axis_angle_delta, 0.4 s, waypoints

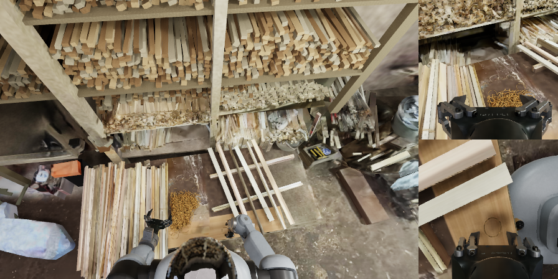R 234 -128 27, 3 21 -98, -100 9 -1, 52. L 301 232 241, 80 -11 -59, -16 -99 -4, 102. Camera 29 -9 1527, 49 -1 -87, 1 -100 1

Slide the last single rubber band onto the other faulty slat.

right position: 0.1 -0.2 -1.7; rotation: -0.72 0.51 -0.47 0.2; gripper: 5.1
